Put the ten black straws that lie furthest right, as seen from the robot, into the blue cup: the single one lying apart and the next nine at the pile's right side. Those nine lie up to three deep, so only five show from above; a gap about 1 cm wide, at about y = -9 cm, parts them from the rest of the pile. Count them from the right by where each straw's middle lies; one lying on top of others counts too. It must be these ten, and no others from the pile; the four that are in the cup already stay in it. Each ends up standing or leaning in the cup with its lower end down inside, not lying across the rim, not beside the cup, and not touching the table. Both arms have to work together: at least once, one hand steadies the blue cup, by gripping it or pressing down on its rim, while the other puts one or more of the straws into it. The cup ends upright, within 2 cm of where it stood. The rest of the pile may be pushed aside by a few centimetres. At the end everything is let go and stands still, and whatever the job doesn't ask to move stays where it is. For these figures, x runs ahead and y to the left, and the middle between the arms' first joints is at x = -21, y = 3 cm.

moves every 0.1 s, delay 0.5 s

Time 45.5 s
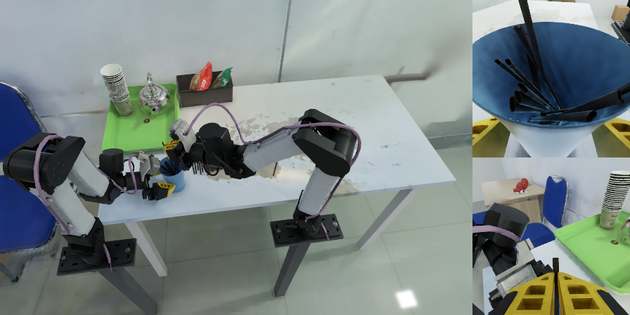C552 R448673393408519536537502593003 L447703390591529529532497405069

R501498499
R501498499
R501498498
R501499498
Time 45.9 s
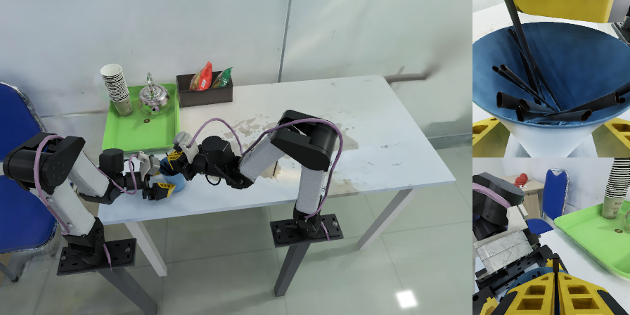C552 R448681393408519536537502593003 L447703390591529529532497405069

hold
R501500498
R501500498
R501501498
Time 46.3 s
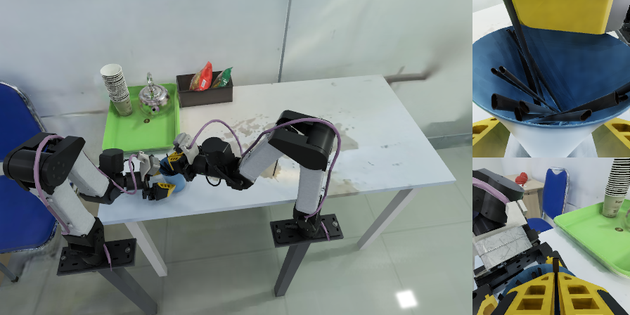C552 R448681393408519536537502593003 L447703390591529529532497405069

R501501499
R501502499
R501502499
R501502499
R501501499
R501502499
R501502499501500500516
R501502499501500500516
R501501499501500500510
R501502499
R501501499
R501501499
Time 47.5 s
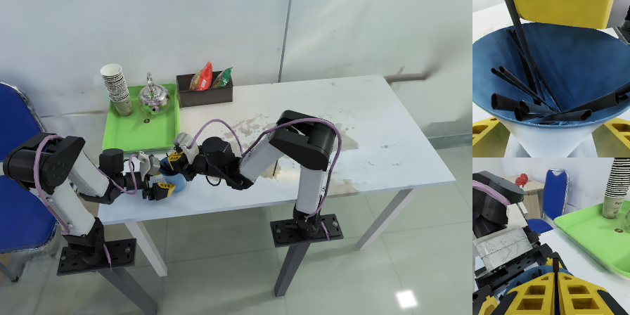C552 R448681393408518536537502593008 L447703390591529529532497405069

R509504499498499492500
R517507499495498484500
R531503503492501478500
R539502508490505475500
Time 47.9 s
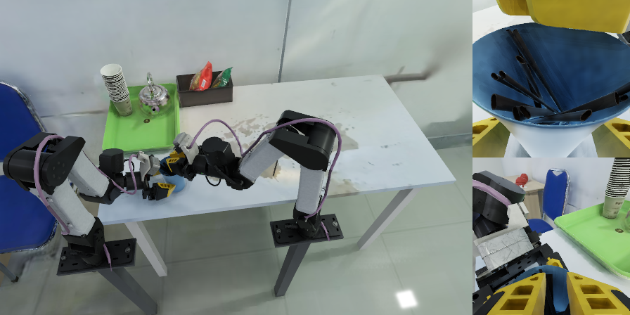C552 R448681392408518535536502593018 L447703390591529529532497405069

R546503514489513474500
R549509516487519473500
R550514515486523473500
R551514515485525474500
R551513514485525476500
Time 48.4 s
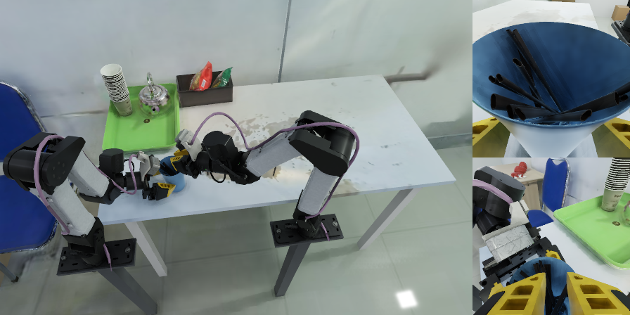C552 R455676393412530536538502593018 L447703390591529529532497405069

R551511514485525478500
R550516513483526478500
R549521512482526477500
R547520510481526479500
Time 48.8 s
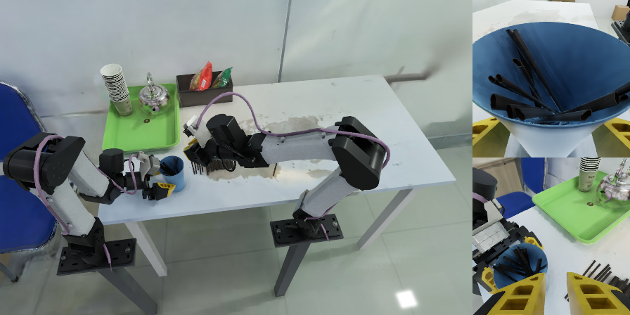C552 R466672397426550546553501585018 L447703390591529529532497405069

R547519509481525480500
R547516507480525482500
R546512507481525484500
R544512505479525486500
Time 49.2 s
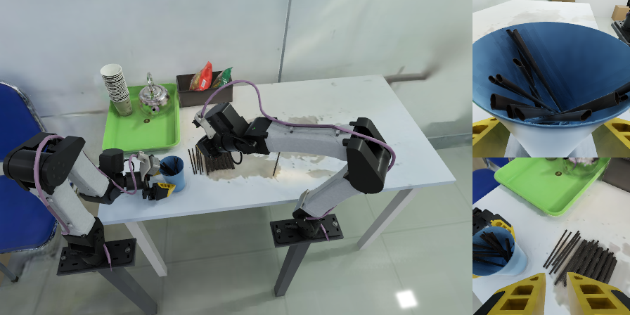C552 R478671401447567552571500571018 L447703390591529529532497405069

R543513503478525487500
R542514502477525488500
R540514501477524490500
R539514500477524491506
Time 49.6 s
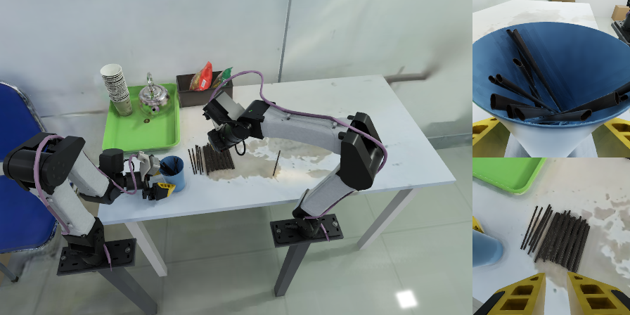C552 R488672405470582549585500553018 L447703390591529529532497405069

R539514499476524493506
R537514499476524494500
R537514500476524496500
R536516500476523497500
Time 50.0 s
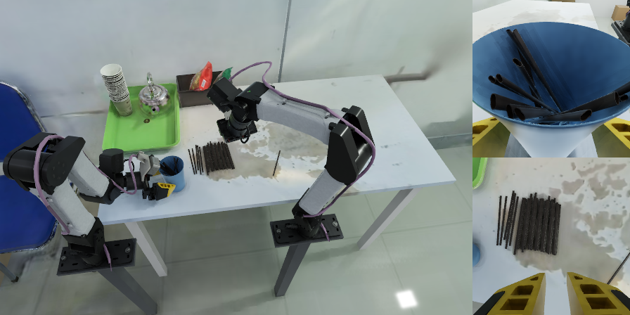C552 R499673409488591539595499530018 L447703390591529529532497405069

R536517501476523499500
R537520506479522500505
R537523512482520502505
R542539520490512502505
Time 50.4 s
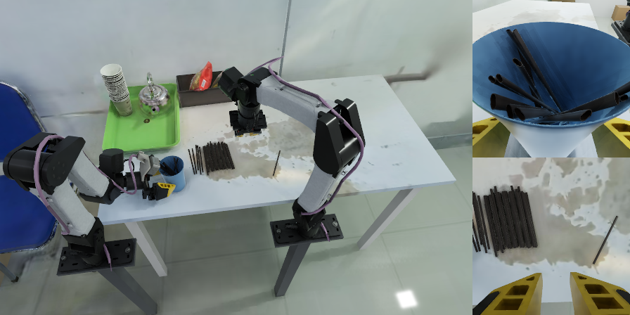C552 R509675413499597523600499506023 L447703390591529529532497405069

R545552526498505502500
R539562518499500501500
R529565511498498500500
R516557504497498500500
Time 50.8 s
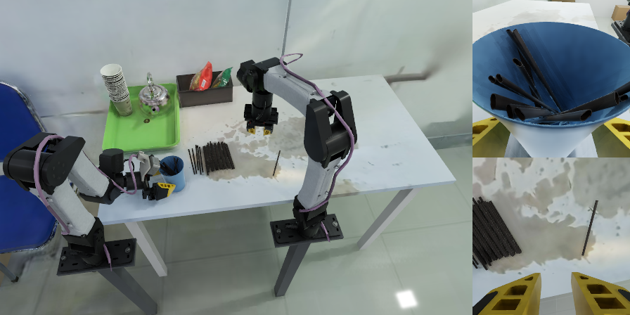C552 R521679419501600506598500482028 L447703390591529529532497405069

R509550498496498500500
R505537493495499500500
R504529489494499500500
R504512493496500500500
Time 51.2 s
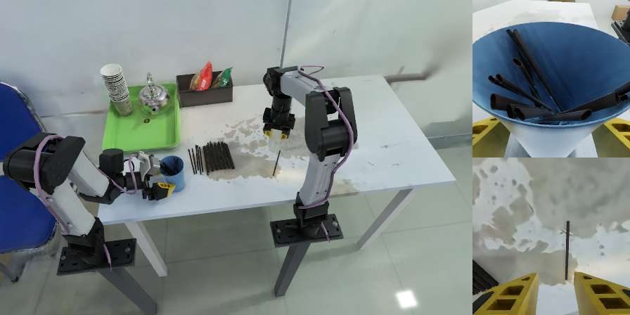C552 R535695425501600503596500472030 L447703390591529529532497405069

R504500496498501499500
R504498496
R504498496
R504498497
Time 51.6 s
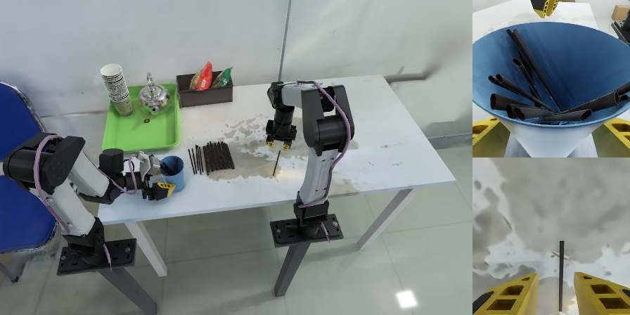C552 R536706425501600503596500474030 L447703390591529529532497405069

R504498497
R504499497
R504499497
R504499497
R504499497
R504499497
R504499497
R504499497
R503500496
R502500496
R502500496
R502500497
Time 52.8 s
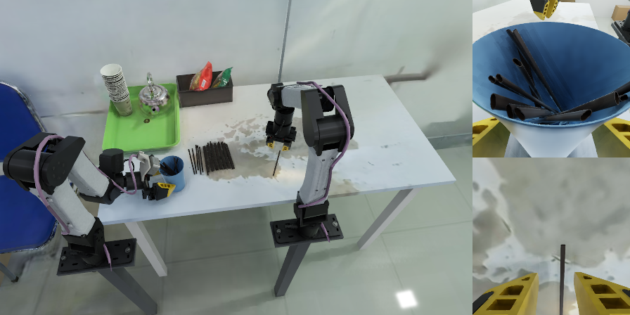C552 R536706426500600504596501473030 L447703390591529529532497405069

R502500497
R502501497
R502504496
R503507495498499500500
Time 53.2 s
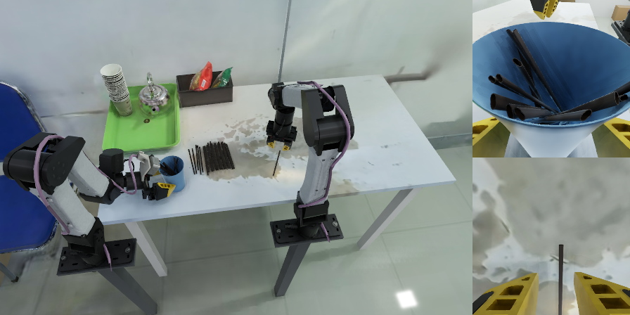C552 R537705425501600503596500473030 L447703390591529529532497405069

R504511494497499501500
R504516493495499501500
R502516491495499501500
R500518491495498501500
R500520490494498501500
R500521490494498501500
R500522491494499501500
R500522491495499501500
R500522491495499500500
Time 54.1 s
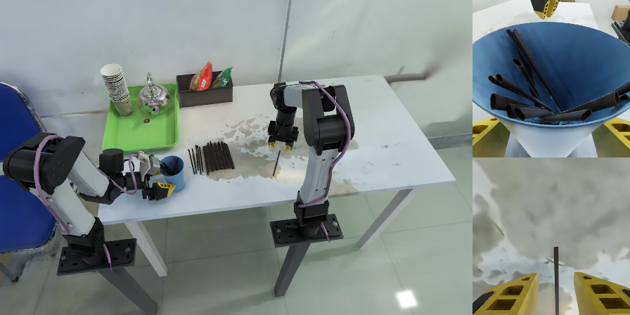C552 R538706426500600503596501472030 L447703390591529529532497405069

R500520491496499500500
R500517491496499500500
R500515491496499500500
R500513491496499500500
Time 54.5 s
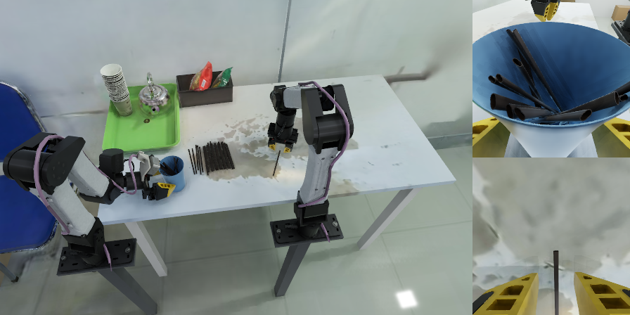C552 R538709425500600502596501472030 L447703390591529529532497405069

R500513491495499500500
R500513490495499500500
R500512490495499500500
R500512490495499500500
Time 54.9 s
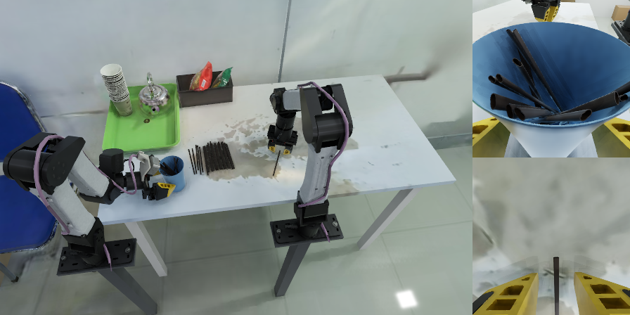C552 R538711425500600502596501472030 L447703390591529529532497405069

R500512490495499500500
R500512490495499500500
R500512490495499500500
R500511491495499500500
R499507494497499501500
R499505496
R499505496
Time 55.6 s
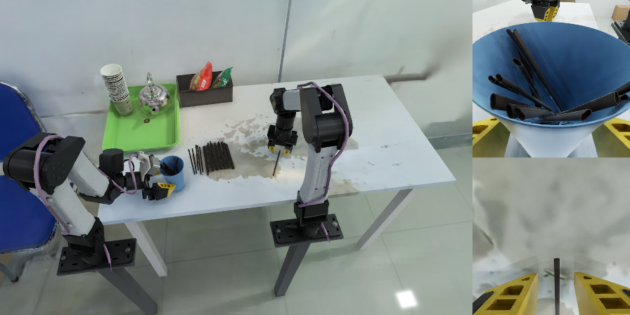C552 R538711425500600502596501472030 L447703390591529529532497405069

R499505496
R500505496
R500505496
R500505496
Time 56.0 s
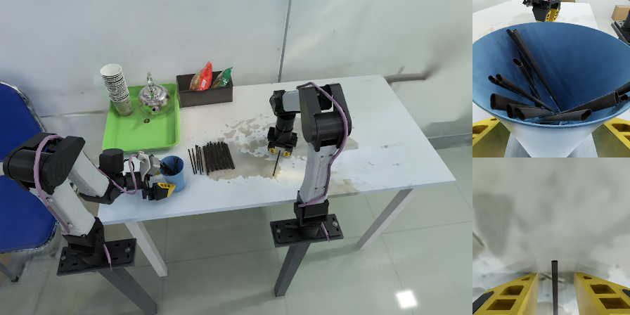C552 R538713425500600501596500473030 L447703390591529529532497405069

R500505496
R499505496
R500505496
R500505496
R499501498
R499498500
R499498500498500500495
R499498500498499500495
R499498500499499500493
R499498500499500500493
R499498500499500500493
R499498500499500500493
R499498500499500500493
R499498500499500499494
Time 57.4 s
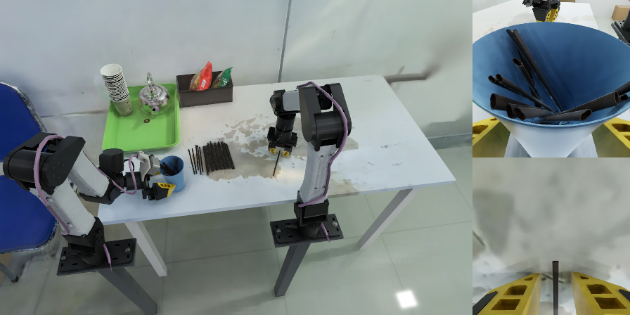C552 R538713425500600500596500473024 L447703390591529529532497405069

R499498500499500499495
R500498501499500499495
R501498501499501500495
R501498501
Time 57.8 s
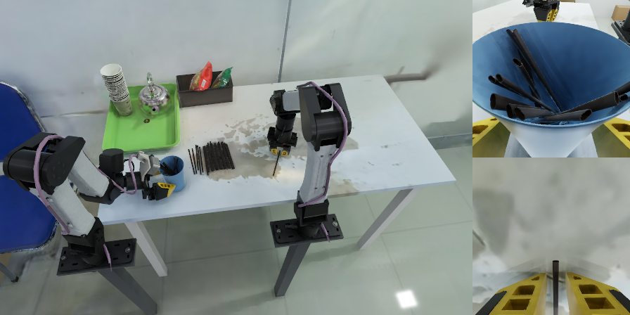C552 R538713425499600500596500473013 L447703390591529529532497405069

hold
hold
hold
R499489501502500499500
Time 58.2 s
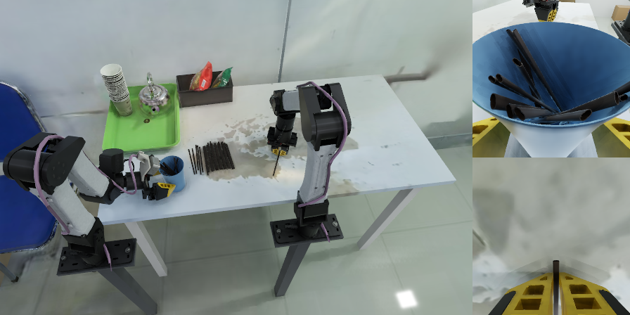C552 R538713425499600499596500473003 L447703390591529529532497405069

R499480503505501499500
R498466503508500498500
R497453505511499498500
R494446506516495497500
R494449505517493496500
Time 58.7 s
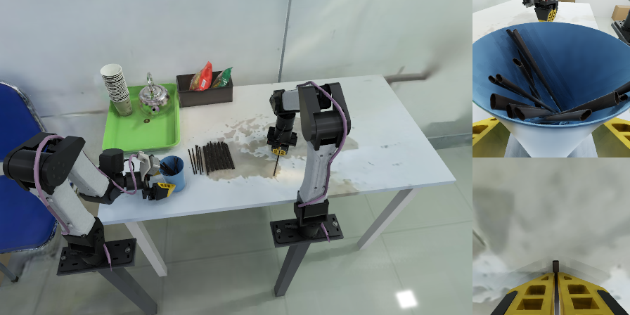C552 R538713424499600498596500473003 L447703390591529529532497405069

R494455501517491495500
R494459500517490495500
R493462500515490496500
R494466499513492497500
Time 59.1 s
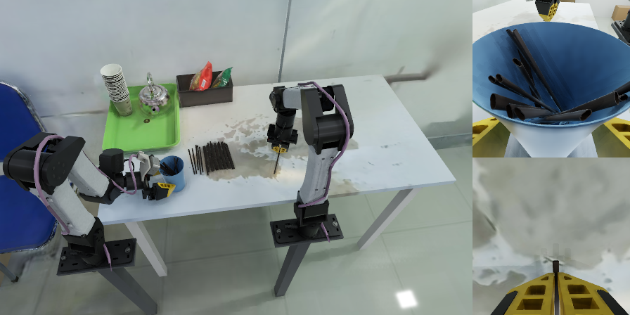C552 R537704425500600504597501476003 L447703390591529529532497405069

R497477500509495497500
R500483502507497498500
R501487504506499498500
R501487505506499499500
